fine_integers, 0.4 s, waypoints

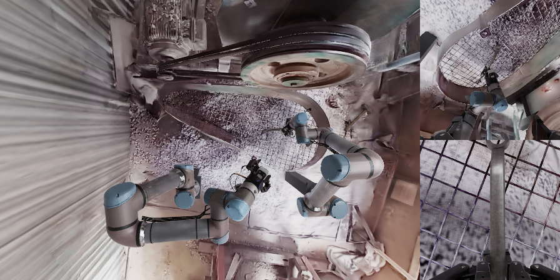R 442 -277 301, -25 -8 -97, -96 -12 26, 19. L 256 43 872, 37 -53 -77, 82 57 0, 87. Camera 459 299 1734, -10 2 -100, 5 -100 -2
44220,-27705,30076,21835,-19178,-1935,1940,25576,4315,87211,11629,22031,-4181,8708

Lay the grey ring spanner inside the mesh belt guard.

44387,-27691,30208,21849,-19189,-1911,397,25580,4321,87204,11616,22033,-4177,8760
